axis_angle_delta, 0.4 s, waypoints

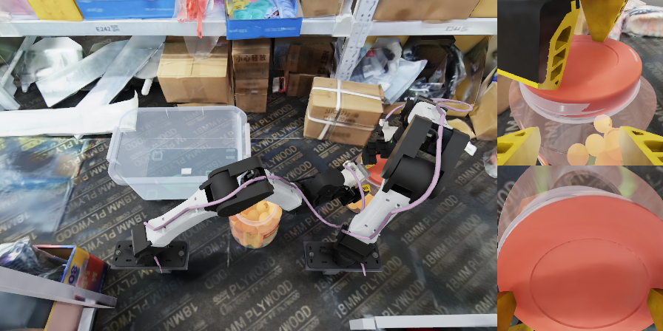R 264 -423 229, -2 1 -100, -2 -100 -1, 93. L 227 -348 203, 44 -86 -25, -89 -45 -1, 55. Camera -197 -12 1011, 50 1 -86, 1 -100 0

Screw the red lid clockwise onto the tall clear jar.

right position: -0.5 0.0 -1.1; rotation: 0.55 0.83 0.00 1.8; gripper: 9.4
left position: 0.4 -1.3 -1.3; rotation: 0.58 -0.37 0.72 0.2; gripper: 5.6
